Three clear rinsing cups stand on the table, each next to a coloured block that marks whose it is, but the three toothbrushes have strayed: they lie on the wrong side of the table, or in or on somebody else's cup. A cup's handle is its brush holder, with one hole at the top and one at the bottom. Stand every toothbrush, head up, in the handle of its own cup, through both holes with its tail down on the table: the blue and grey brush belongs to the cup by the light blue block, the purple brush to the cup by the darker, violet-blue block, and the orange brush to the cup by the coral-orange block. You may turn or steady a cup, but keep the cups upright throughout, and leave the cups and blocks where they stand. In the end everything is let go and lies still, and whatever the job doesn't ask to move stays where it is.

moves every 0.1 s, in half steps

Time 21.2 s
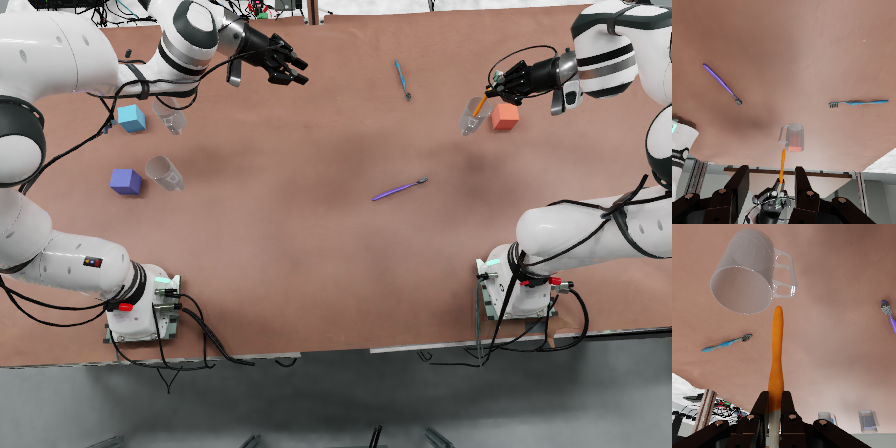C571 R604717423431569522473504404013e628601313 L480694420578563501495503600042e374606324

R496496496
R498496496
R498496496
R498496496
R498496496
R498496496
R500498496
R502500494
R502504492
R505510490
R505518490
R504524492
R506528494
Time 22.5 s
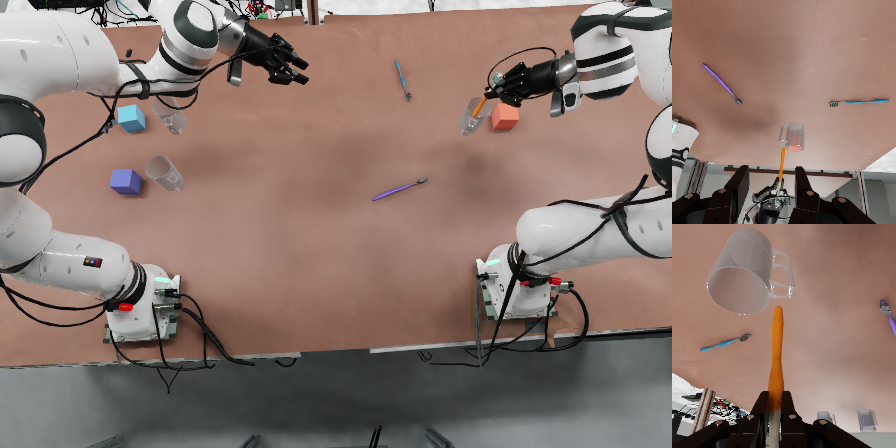C571 R604717423431569522473504404013e628601313 L480694420578563501496503600042e374606324

R506534496
R508538500
R510544503
R510546505
R510546505
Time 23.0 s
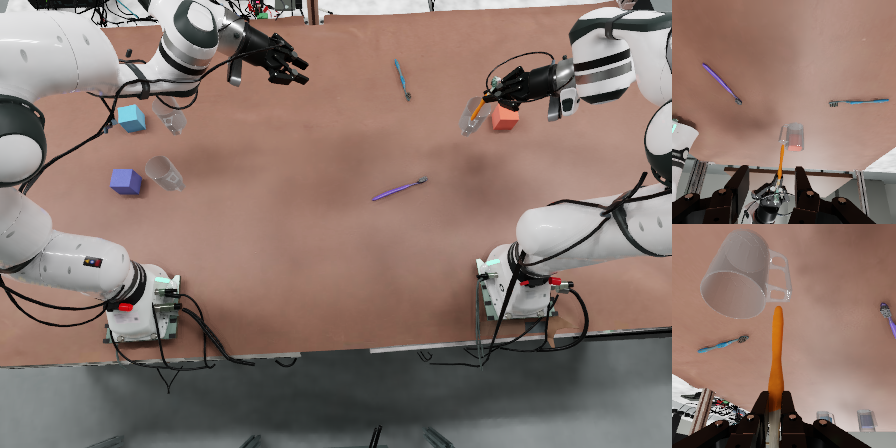C571 R603720422430568523473505404013e628601314 L480694420578563501496503600042e374606324

R510540507
R510534507
R510528507
R510524507
R510522507
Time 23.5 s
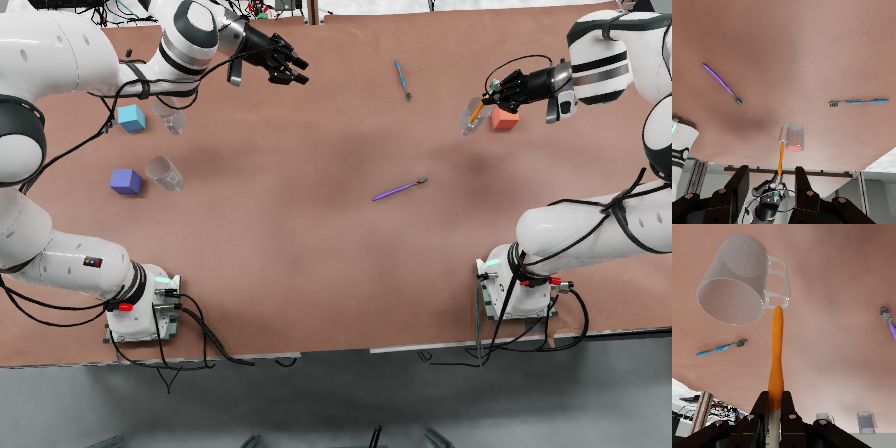C571 R603723421430568522474505404013e628601316 L480694420578563501496503600042e374606324

R510522507
R508520506
R504514506
R502508506
R500500506
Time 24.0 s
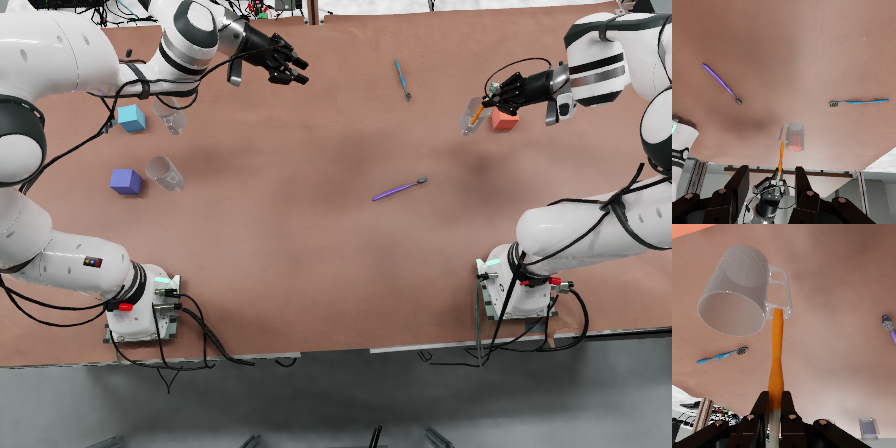C571 R605726422431569522473504404013e628601319 L480694420578563501496503600042e374606324

R498496506
R498494504
R498496500
hold
hold
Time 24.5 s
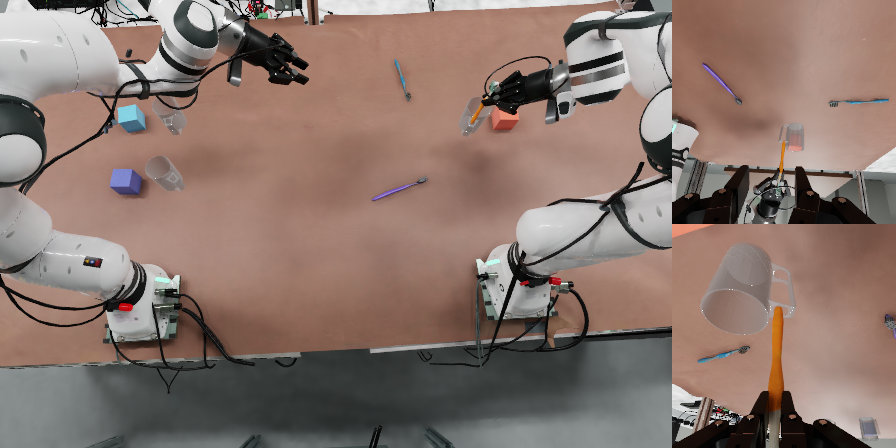C571 R605725423431569522473505404013e628601319 L480694420578563501496503600042e374606324

hold
R500504496
R500510494502500502490
R500524494
R500538492
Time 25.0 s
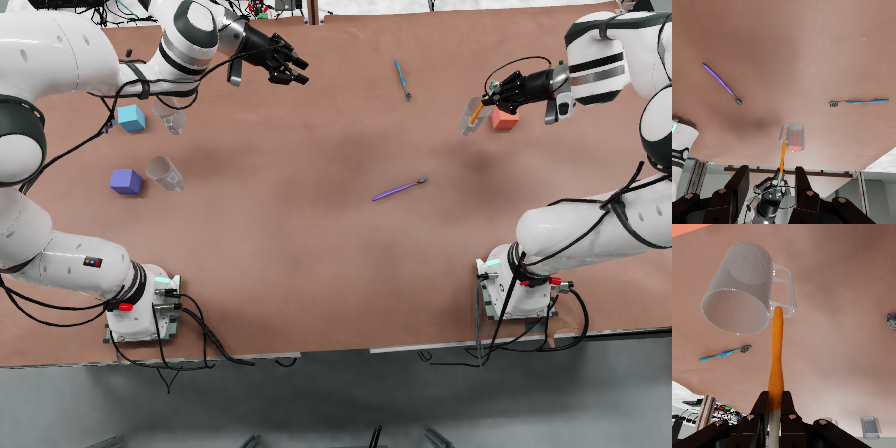C571 R605726423431568523473505404013e628602320 L480694420578563501496503600042e374606324

R501554490
R500566492500498498490
R500566492
R500562494
R500550498
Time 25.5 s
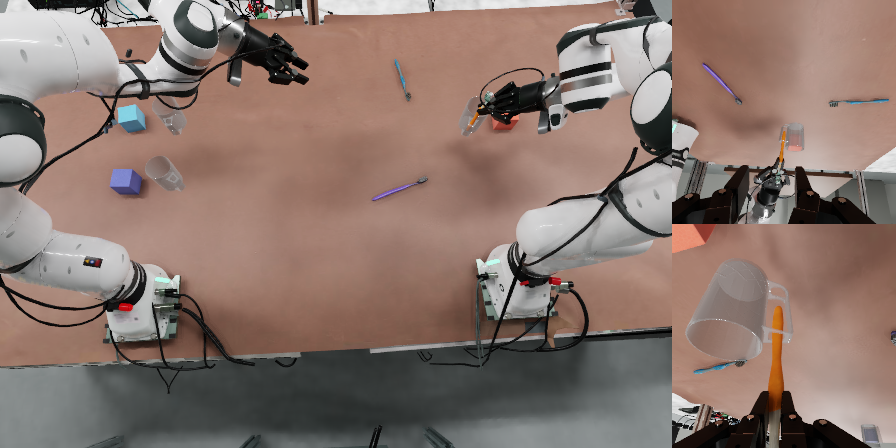C571 R605736422431568523473506404013e628603328 L480694420578563501496503600042e374606324

R502540500
R502532504
R502528506
R500526506
R500524504
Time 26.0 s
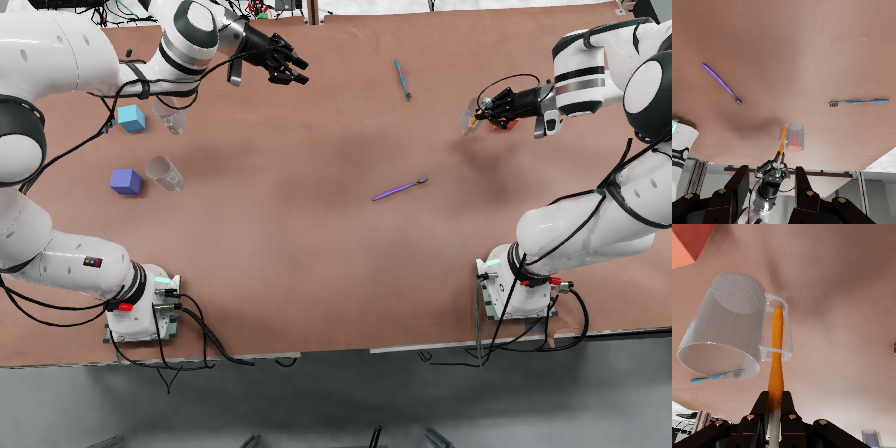C571 R605741422431568523473506404013e628604333 L480694420578563501496503600042e374606324

R500518504
R500512504
R500506504
R500504502
hold
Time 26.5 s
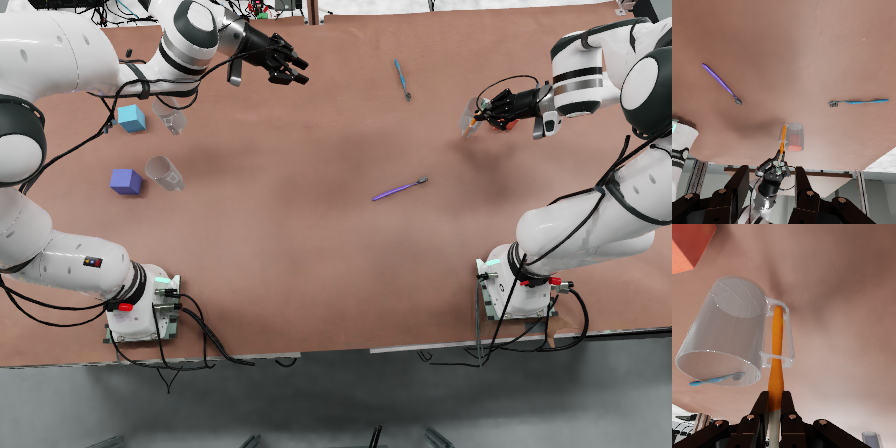C571 R605743422431568523473506404013e628605335 L480694420578563501496503600042e374606324

hold
hold
hold
hold
hold
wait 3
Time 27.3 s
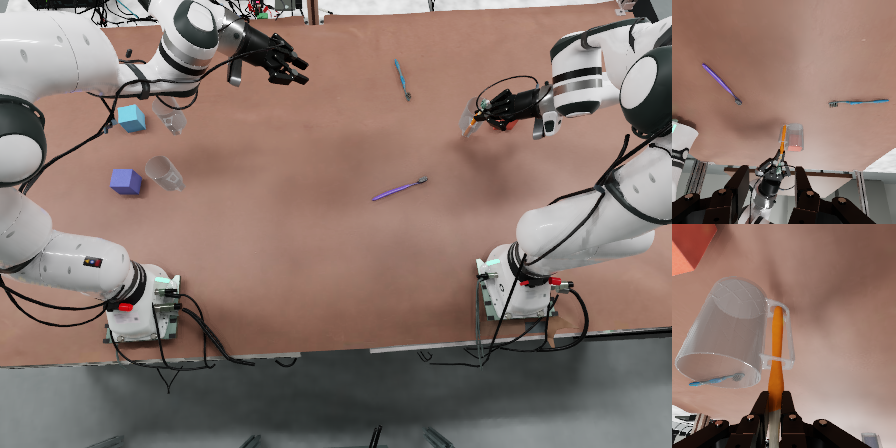C571 R605743422431569523474506404013e628605336 L480694420578563501496503600042e374606324

R498500500500500500529
R498500500500500500529
R498500500500500500529
R500500500500500500519
R502500500500500500507
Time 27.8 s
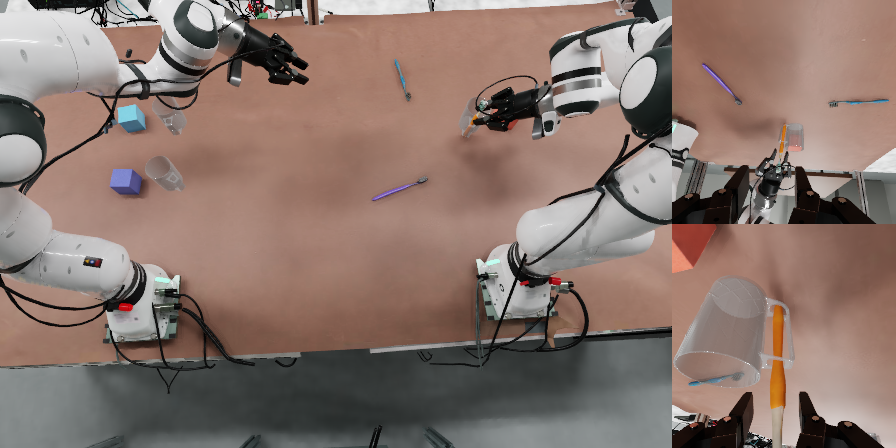C571 R605743422431569523474506404042e628605336 L480694420578563501496503600042e374606324

hold
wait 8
R514486495
R527474491
R547450481
R564428469
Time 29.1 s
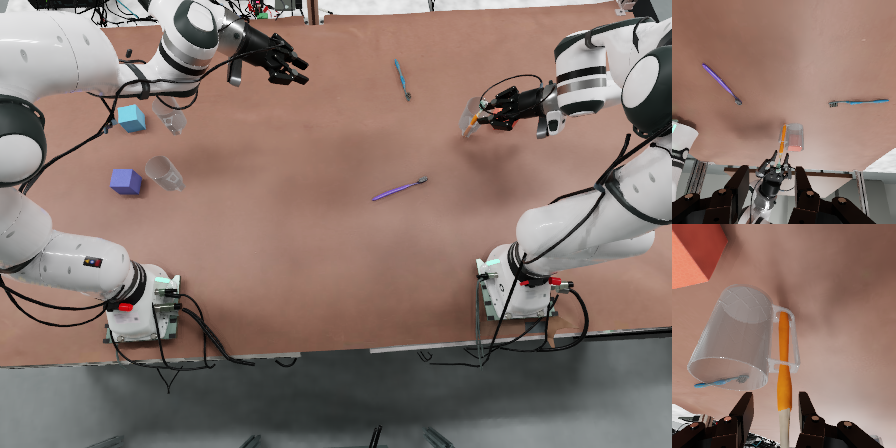C571 R609742422432569524473507404042e628605333 L480694420578563501496503600042e374606324

R554378473502496500500
R535334478502496498500
R498312498513484487500
R471306512521472477500
R444332529528456465500
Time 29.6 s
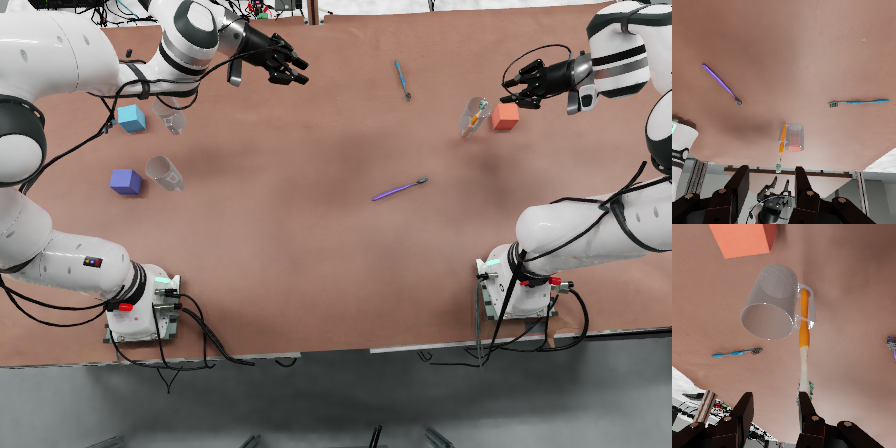C571 R616720425434571524481515403042e629601317 L480694420578563501496503600042e374606324

R428364540530446458500
R415406555531440454500
R412436569529436449500
R413466581527434449500
R413484593527430449500
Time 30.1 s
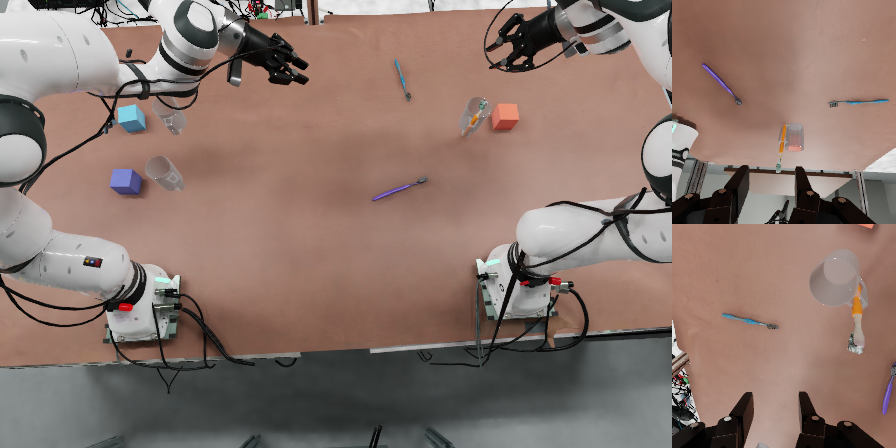C571 R598698436449584518529537411042e625601312 L480694420578563501496503600042e374606324

R414506602525426451500
R416522610523424453500
R416536612518422455500
R418544614516422455500
R420554610514420457500
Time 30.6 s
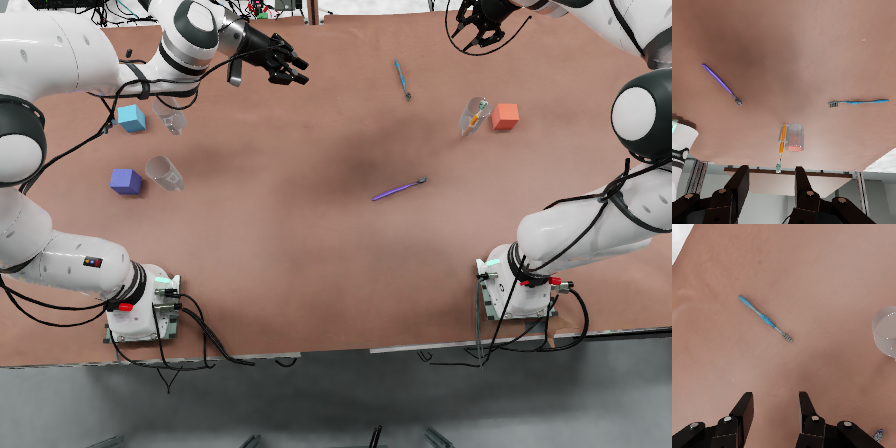C571 R581702453467594511575533443042e620605332 L480694420578563501496503600042e374606324

R420560608512420457500
R424568600508418458500
R429574594504418458500
R435586591500418460500
R439596591498420462500
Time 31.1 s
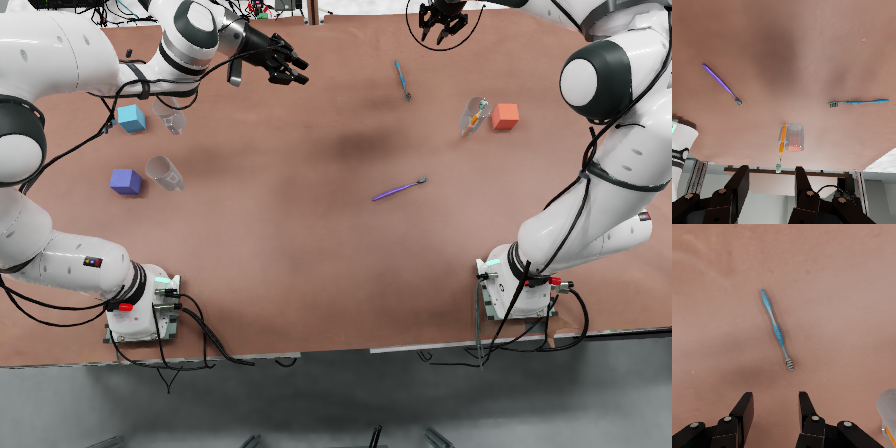C571 R566717468486599503599514492042e612617357 L480694420578563501496503600042e374606324

R445616587498432468500
R449634585498444472500
R464636570499464480500
R475630559501480486500
R490594544503490488500
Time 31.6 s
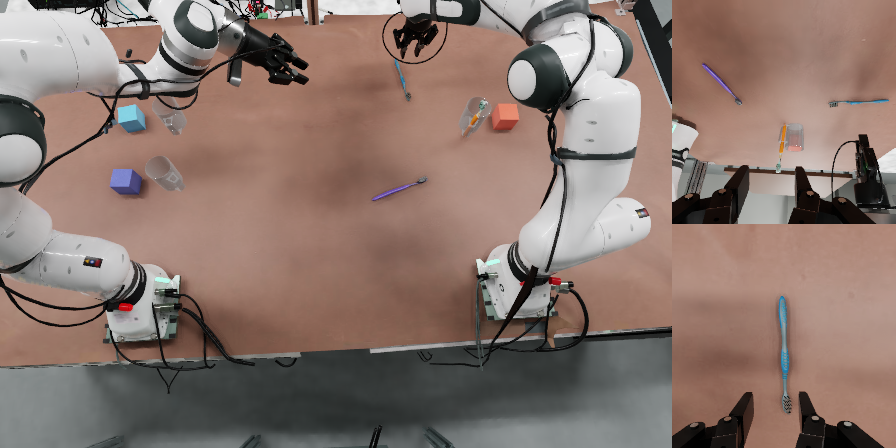C571 R557742478496600497598504519042e604637375 L480694420578563501496503600042e374606324

R498560534505494490500
R503520526507496490500
R503494520507496490500
R503482514507496490500
R503480512507496490500
